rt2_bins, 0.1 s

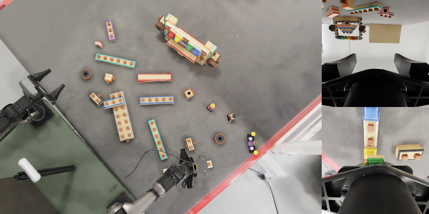R 366 -362 92, 31 -14 -94, 47 88 2, 30. L 182 304 171, 99 2 -13, -2 100 -4, 86. Camera 304 -226 1498, 10 10 -99, 74 -68 0

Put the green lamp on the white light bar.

0 125 129 127 128 128 127 203 128 128 128 128 128 128 0
